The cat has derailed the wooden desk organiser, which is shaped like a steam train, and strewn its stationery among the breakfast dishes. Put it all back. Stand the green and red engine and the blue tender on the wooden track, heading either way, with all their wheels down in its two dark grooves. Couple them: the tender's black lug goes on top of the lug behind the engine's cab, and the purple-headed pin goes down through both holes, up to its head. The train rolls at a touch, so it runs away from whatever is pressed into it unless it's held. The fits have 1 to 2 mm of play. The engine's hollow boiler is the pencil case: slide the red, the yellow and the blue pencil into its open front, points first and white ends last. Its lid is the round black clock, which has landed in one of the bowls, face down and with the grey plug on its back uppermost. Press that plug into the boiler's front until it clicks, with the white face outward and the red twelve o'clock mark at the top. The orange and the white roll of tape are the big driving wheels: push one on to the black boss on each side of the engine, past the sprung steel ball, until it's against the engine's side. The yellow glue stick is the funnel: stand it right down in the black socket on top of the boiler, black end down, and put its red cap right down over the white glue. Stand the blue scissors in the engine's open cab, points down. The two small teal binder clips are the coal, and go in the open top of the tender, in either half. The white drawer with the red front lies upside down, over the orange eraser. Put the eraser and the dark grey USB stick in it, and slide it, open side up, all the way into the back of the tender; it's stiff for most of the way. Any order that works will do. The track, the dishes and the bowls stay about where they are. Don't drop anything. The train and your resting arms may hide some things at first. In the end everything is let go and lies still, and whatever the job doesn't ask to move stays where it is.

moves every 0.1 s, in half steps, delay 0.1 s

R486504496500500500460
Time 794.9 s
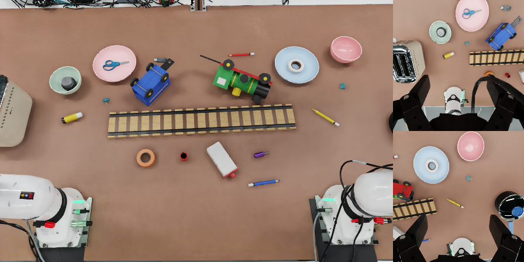C569 R646638411500600500599500487087e636595296 L380627402500600500600500500087e372593289

R472506494500500500460
R434520483500500500460
R398530473500502500473
R362546461502502500488
R340556448
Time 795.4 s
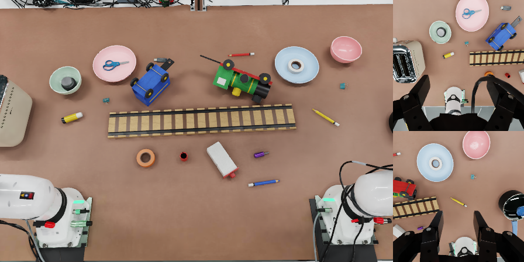C569 R637641411500600498599500487046e635595295 L380627402500600500600500500087e372593289

R339568442512504496500
R343574438520508494500
R357582439530510490500
R371586439538512486500
R383592441544514484500
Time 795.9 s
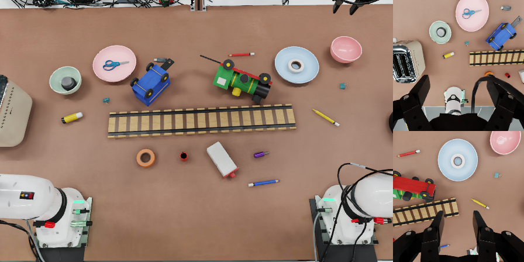C569 R607653406501600504599499486045e631593286 L380627402500600500600500500087e372593289

R389596441546514484500
R397600445548514486500
R400602451550514486500
R404606457550514488500
R406610461550514488500
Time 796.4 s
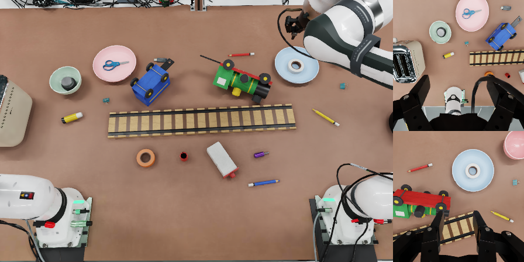C569 R580674397512594533597496476045e629593271 L380627402500600500600500500087e372593289

R410612465548512490500
R412616473546510492500
R418616483542510494500
R418618491538508498500
R422616497532506500500
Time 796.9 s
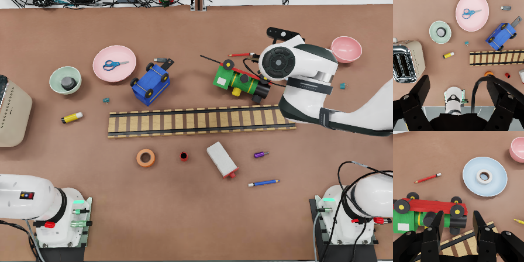C569 R564693389523579557595496468045e623593271 L380627402500600500600500500087e372593289

R426614499528506500500
R436602503522508500500
R436590507520508502500
R438582509518506502500
R442576507516504502500
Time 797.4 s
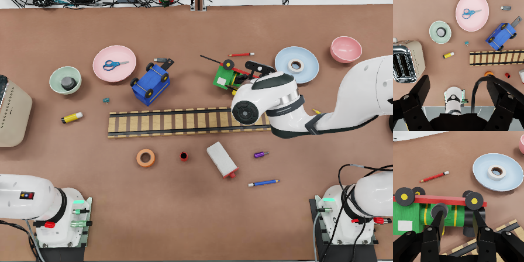C569 R552715386526565571594500465045e616597295 L380627402500600500600500500087e372593289

R446576503516504502500
R452574504516504500500
R456574506516504500500
R458576506516504500500
R460576508516504502500
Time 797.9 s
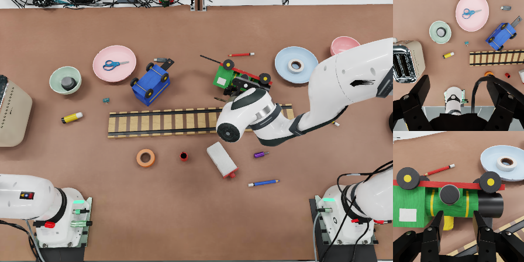C569 R545730385528559576593503464045e609606312 L380627402500600500600500500087e372593289

R462574508514504502500
R464572508514502500500
R464570508514502500500
R468558508514502500500
R472548508512502502500
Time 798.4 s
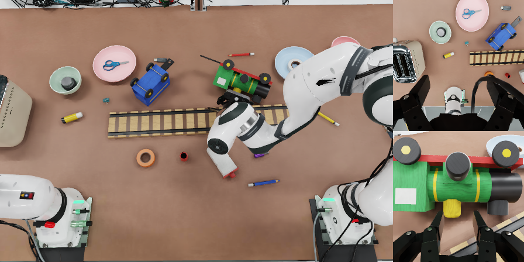C569 R540744384530553579593504463045e599617322 L380627402500600500600500500087e372593289

R480528510510502502500
R486510512508502502500
R490496512506500502500
R492490512506500502500
R492490510506500502500
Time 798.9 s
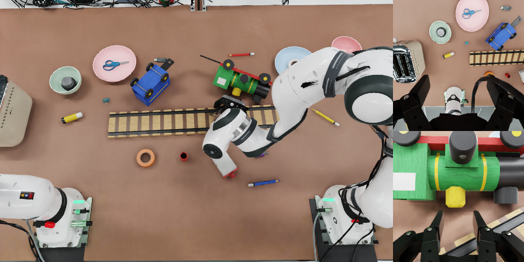C569 R537750383531552580592505462045e595624325 L380627402500600500600500500087e372593289

R494490510506500502500
R494492508
R496496504
hold
hold
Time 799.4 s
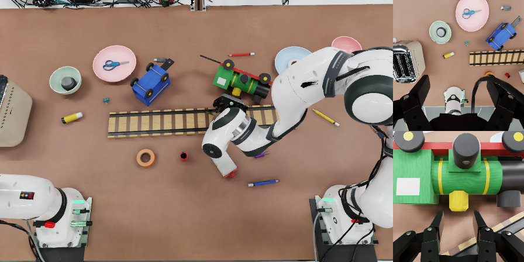C569 R537749385530550581592507462045e595624325 L380627402500600500600500500087e372593289

hold
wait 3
R504506508
R508510514
R512514524
R514520530
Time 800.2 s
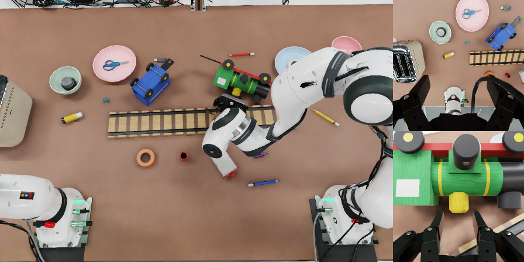C569 R537749386530549582592507462045e594624326 L380627402500600500600500500087e372593289

R514524532
R512526532
R510528528
R508526526494498504500
R506522522494498504500
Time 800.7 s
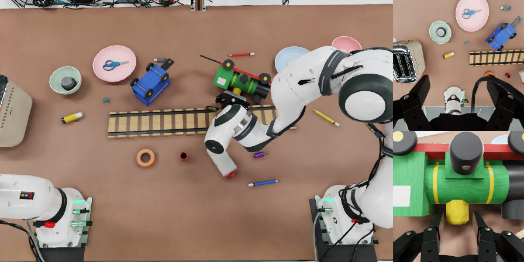C569 R540751392531547583592506462045e594626328 L380627402500600500600500500087e372593289

R504518516494498504500
R502514512494500504500e516510520
R500512508494500502500e516508520
R500512504494500502500
R500510500
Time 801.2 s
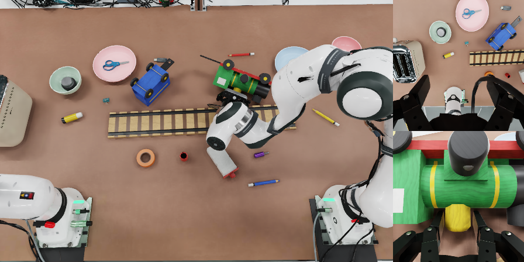C569 R541753395531547583592507462045e595628329 L380627402500600500600500500087e372593289

R498506498
R498502498
hold
hold
hold
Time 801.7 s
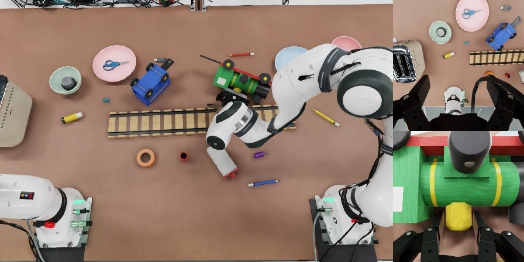C569 R540754395530549582592507462045e596628330 L380627402500600500600500500087e372593289

hold
R502504498
R500502496
R498502496
hold
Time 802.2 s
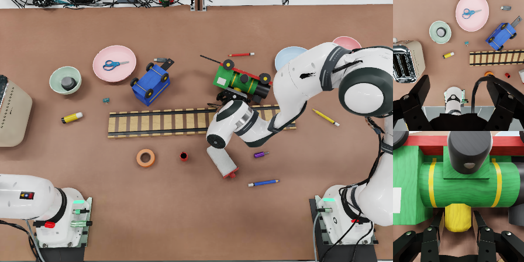C569 R541755395531550581592506462045e597629331 L380627402500600500600500500087e372593289

hold
hold
R500498500500498500460
R500498500500498500460
R500498498500500500460
R502498498500500502464
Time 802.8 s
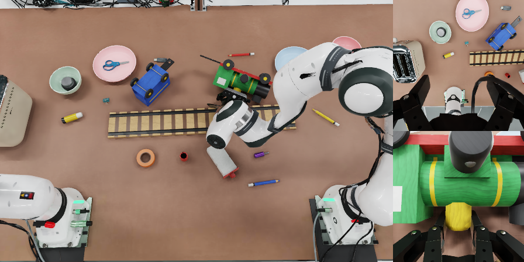C569 R541755395530550581592506462035e597629331 L380627402500600500600500500087e372593289

R502498498500500502464
R502498498500500502464
hold
hold
hold
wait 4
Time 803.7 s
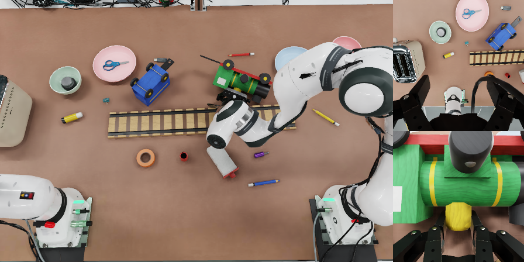C569 R541755395530550581592506462035e597628331 L380627402500600500600500500087e372593289

hold
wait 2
R502488502
R502476504
R504456504498500500490
R504438506496500500490
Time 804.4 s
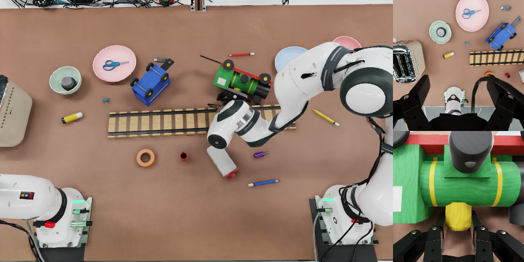C569 R541754395529551581592507463035e598627331 L380627402500600500600500500087e372593289

R506422510486500504490
R510410512474500506490
R512406516466498508490
R514404518462498510490
R516408516462496512490
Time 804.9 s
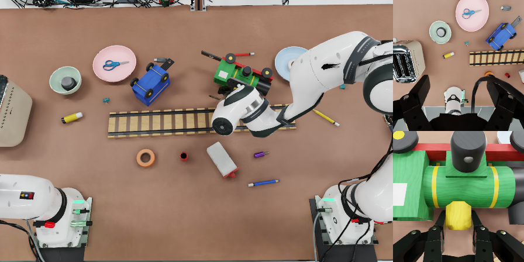C569 R540746396524564573592508462036e606619327 L380627402500600500600500500087e372593289

R514416512460496512490
R510426508456494514490
R506430510452494516490
R502434512446494519490
R498438514440492523490
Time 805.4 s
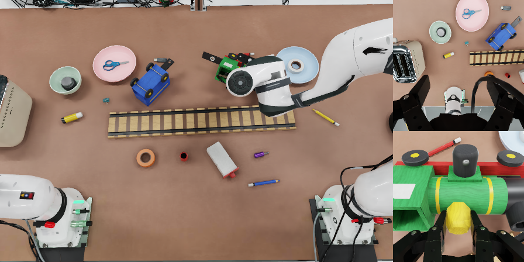C569 R543735397515585550592507461036e620609322 L380627402500600500600500500087e372593289

R492438518436492527490
R486438524434492531490
R478440526432492533490
R472444524430492535490
R466448524430492535490e559582595
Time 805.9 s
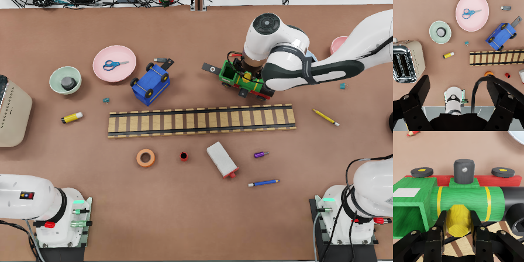C569 R548727396502599513592503460036e632609324 L380627402500600500600500500087e372593289

R464448524432492535490e547592596
R464454522446492531490
R462458518458492528490
R464462512472494522490
R466464506480494518490
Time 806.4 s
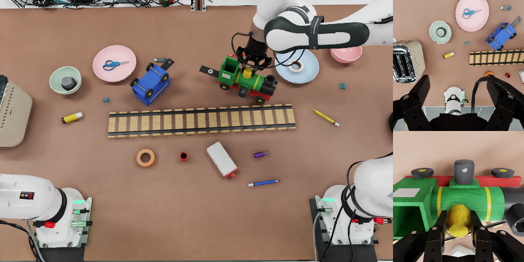C569 R548724399490598483592502460035e639618334 L380627402500600500600500500087e372593289

R470464502486494514490
R474464500488494512490
R476464502488494512490
R478464502490494510490
R480470508492496510490
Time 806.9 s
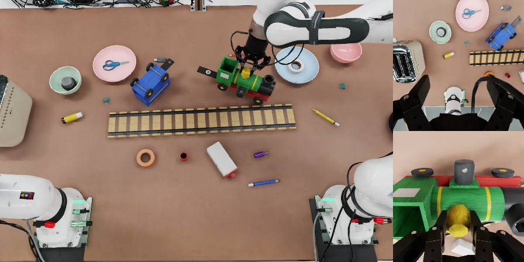C569 R546723398487597477592504461035e640621337 L380627402500600500600500500087e372593289

R486478512494498508490
R492490510496500504490
R496498508
hold
hold
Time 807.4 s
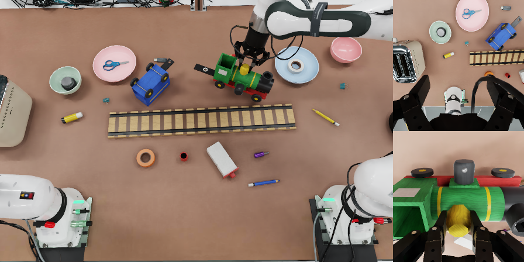C569 R544719400483595474592506462035e641623339 L380627402500600500600500500087e372593289

hold
R504500500
R506500500
R508500502
R508500502
R508500502
R508500502
R508500502
R506498500
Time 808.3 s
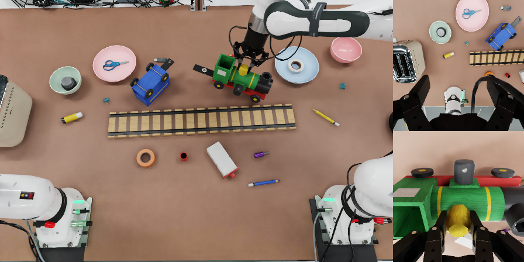C569 R543720399483595473592506462035e640624339 L380627402500600500600500500087e372593289

R504498500
hold
hold
R502504496
R502504496
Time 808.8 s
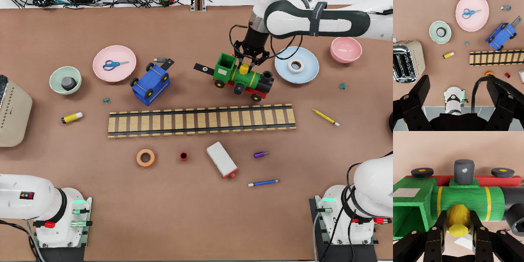C569 R544719400483595474592506462035e640623339 L380627402500600500600500500087e372593289

R500504496
hold
hold
hold
hold
